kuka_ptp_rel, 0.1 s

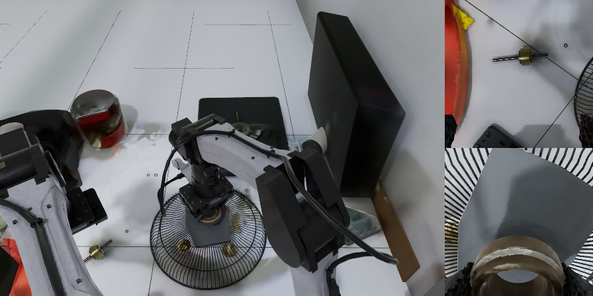R joints 40 112 91 -69 0 0, 282 57 90, 0 0 -100, 64 -77 0, 60. L joints 39 59 65 -80 1 0, 148 297 196, 23 17 -96, 62 -79 1, 93. Camera -146 -12 745, 70 5 -72, 8 -100 0

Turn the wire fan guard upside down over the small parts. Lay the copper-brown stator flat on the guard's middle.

R: PTP_REL {A1 0.00, A2 0.14, A3 -0.43, A4 0.62, A5 -0.01, A6 -0.01}
R: GRIP(49.3)
L: PTP_REL {A1 0.18, A2 0.07, A3 0.03, A4 0.04, A5 0.04, A6 0.17}
L: GRIP(94.0)
